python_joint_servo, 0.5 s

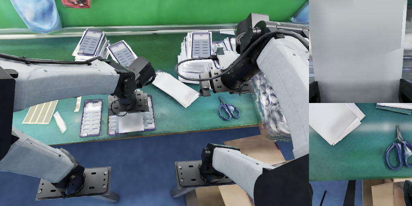R joints -12 62 59 -70 -4 -14, 209 -242 164, 29 1 -96, 5 -100 0, 98. L joints -42 86 50 -42 -10 -45, 230 41 48, 27 0 -96, 6 -100 2, 84. Camera -91 -5 562, 55 -8 -83, -8 -100 4
right.servo_j([-0.202, 1.076, 1.022, -1.230, -0.067, -0.242])
right.gripper.move(0.098)
left.servo_j([-0.737, 1.508, 0.865, -0.725, -0.178, -0.783])
left.gripper.move(0.084)

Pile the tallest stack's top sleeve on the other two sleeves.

left.servo_j([-0.400, 1.294, 0.726, -0.737, -0.084, -0.431])
left.gripper.move(0.079)
